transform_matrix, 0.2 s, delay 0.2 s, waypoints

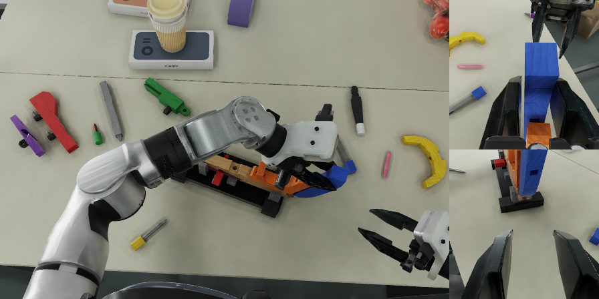R 231 -223 102, 44 84 -33, 89 -47 -1, 31. L 275 -151 154, -19 -85 -48, -97 23 0, 20. Camera 62 -18 683, 41 6 -91, 14 -99 0
right matrix: 0.158 0.885 0.438 0.231 0.284 -0.465 0.838 -0.223 0.946 -0.008 -0.325 0.102; gripper: 0.031
left matrix: -0.113 -0.974 -0.195 0.275 -0.471 0.225 -0.853 -0.151 0.875 -0.005 -0.484 0.154; gripper: 0.020

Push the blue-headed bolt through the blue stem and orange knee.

right matrix: 0.158 0.885 0.438 0.231 0.295 -0.466 0.834 -0.223 0.942 -0.003 -0.335 0.101; gripper: 0.032
left matrix: -0.116 -0.974 -0.196 0.275 -0.475 0.228 -0.850 -0.147 0.872 -0.006 -0.489 0.149; gripper: 0.009
